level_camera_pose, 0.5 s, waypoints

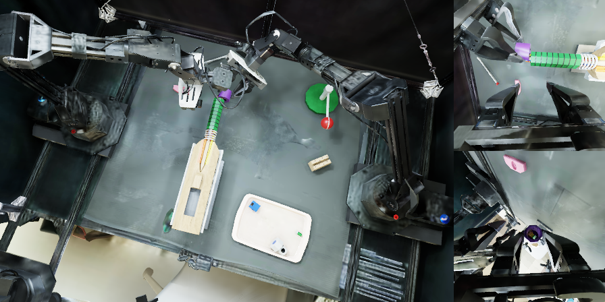R -6 819 397, -68 56 -47, 70 68 -21, 35. L -82 794 378, 20 98 4, -13 6 -99, 60. Camera 936, 0 97 25, 100 0 0
R499705349432556453570568479035 L480698345520598504487506401060

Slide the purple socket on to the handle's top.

R497705350432556453570568479000 L479698345520598504487507401060
